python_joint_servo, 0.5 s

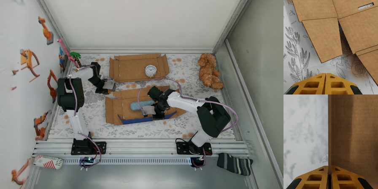R joints 45 92 55 -47 -15 -53, 176 -79 49, -11 26 -96, 99 14 -7, 2. L joints -5 118 83 -59 25 99, 362 220 36, -7 -45 -89, -98 19 -2, 0. Camera -179 -1 946, 50 0 -87, 0 -100 0
right.servo_j([0.794, 1.605, 0.959, -0.815, -0.262, -0.919])
right.gripper.move(0.002)
left.servo_j([-0.082, 2.052, 1.454, -1.034, 0.443, 1.731])
left.gripper.move(0.000)

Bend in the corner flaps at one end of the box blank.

right.servo_j([0.793, 1.610, 0.957, -0.851, -0.267, -0.910])
right.gripper.move(0.000)
left.servo_j([-0.217, 1.993, 1.450, -1.044, 0.456, 1.581])
